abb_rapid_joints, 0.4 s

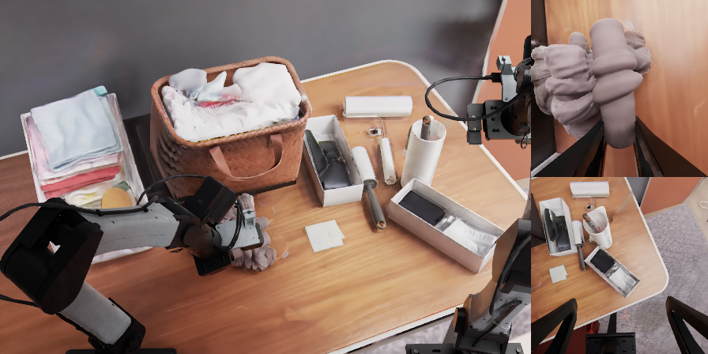R joints -13 76 98 -84 -6 -11, 269 -355 323, 47 0 -88, -1 -100 -1, 98. L joints -42 72 34 -24 -3 35, 216 133 61, 38 -26 -89, -91 -29 -30, 30. Camera -540 62 1116, 67 -1 -74, -2 -100 0
T_ROB_R: MoveAbsJ [-12.5,76.0,98.1,-84.5,-5.7,-10.6], vmax, fine, tool0;
T_ROB_R: g_MoveTo 98.2;
T_ROB_L: MoveAbsJ [-41.5,72.3,33.6,-24.0,-3.3,34.7], vmax, fine, tool0;
T_ROB_L: g_MoveTo 30.2;

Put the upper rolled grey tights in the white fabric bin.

T_ROB_L: MoveAbsJ [-45.4,65.7,39.1,-36.8,-5.2,29.9], vmax, fine, tool0;
T_ROB_L: g_MoveTo 27.1;
